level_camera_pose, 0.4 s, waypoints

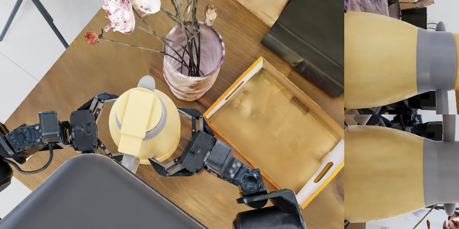R -30 693 96, -85 16 49, 50 1 87, 107. L -81 689 107, 97 15 17, 17 0 -99, 106. Camera 902, 0 98 19, 100 0 0
R492673274415516549550501587107 L480672277597515517517500401106

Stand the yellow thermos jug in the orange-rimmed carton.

R491669274414514549550499587092 L481668276598513515516500401092
